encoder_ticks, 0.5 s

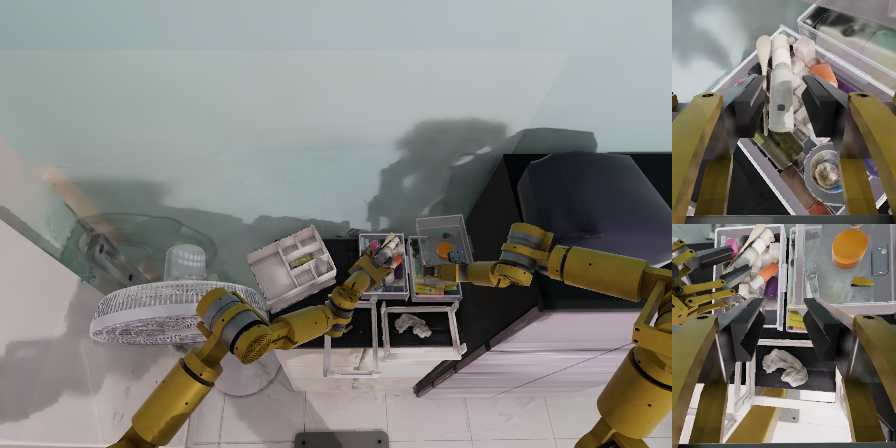R joints -114 -84 119 -107 136 37 68, 502 -229 233, 41 15 -90, 4 -99 -15, 34. L joints -15 114 73 -58 -89 17 -73, 613 -115 101, 62 -36 -70, -67 -71 -23, 32. Camera 57 56 1273, 50 -2 -87, -1 -100 1
746,1097,3400,834,3598,2467,2819,34,1873,3348,2875,1383,1035,2243,1216,32

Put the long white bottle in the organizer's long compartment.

746,1097,3400,834,3598,2467,2819,34,1928,3344,2865,1446,997,2263,1275,32
